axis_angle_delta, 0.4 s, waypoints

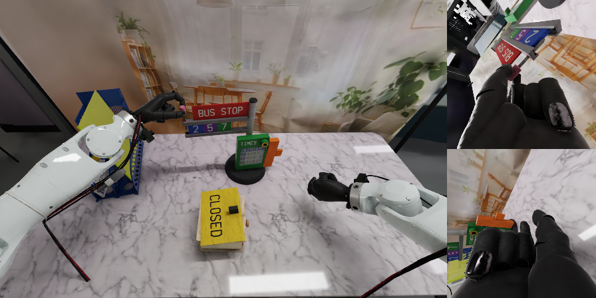R 481 -356 118, 59 -26 -76, -29 -95 10, 26, tips 17 -120 197, 19 -157 196, -3 -121 122, 12 -123 89, 27 -118 103. L 603 111 340, 7 -99 -7, 100 8 -2, 13, tips -6 128 212, -15 148 196, -22 118 121, -8 119 114, 8 117 107. Camera 90 -12 704, 68 0 -73, 0 -100 0

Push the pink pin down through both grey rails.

right gripper: 3.0; thumb: 0.0 0.0 0.0; index: 0.0 0.0 0.0
left position: -0.1 0.0 -1.6; rotation: -0.73 0.63 -0.24 0.2; gripper: 0.0; thumb: -0.1 -0.1 0.1; index: 0.0 0.0 0.0; middle: 0.0 0.0 0.0
